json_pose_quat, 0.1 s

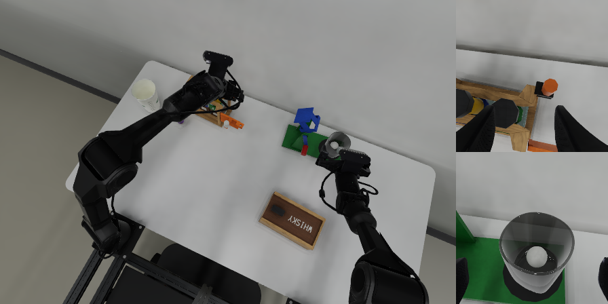R 508 -232 108, 84 16 -52, 18 -98 0, 99. L 513 185 209, 59 9 -80, 13 -99 -1, 42. Camera 109 -19 869, 31 14 -94, 42 -91 0
{"right": {"position": [0.508, -0.232, 0.108], "rotation": [0.044, -0.867, -0.080, -0.490], "gripper": 0.099}, "left": {"position": [0.513, 0.185, 0.209], "rotation": [0.026, -0.948, -0.061, -0.311], "gripper": 0.042}}

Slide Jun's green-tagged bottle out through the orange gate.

{"right": {"gripper": 0.100}, "left": {"position": [0.501, 0.200, 0.208], "rotation": [-0.001, -0.945, 0.005, -0.328]}}
